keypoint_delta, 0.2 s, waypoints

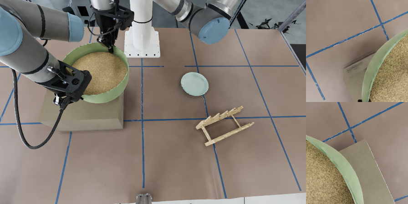R -242 474 240, 5 99 11, -36 12 -93, 10. L -159 476 476, -5 99 -12, -37 -13 -92, 10. Camera 808, 5 91 42, 100 -5 0

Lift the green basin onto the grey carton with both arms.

R477505499493501493499499511 L473505499508501511500499493
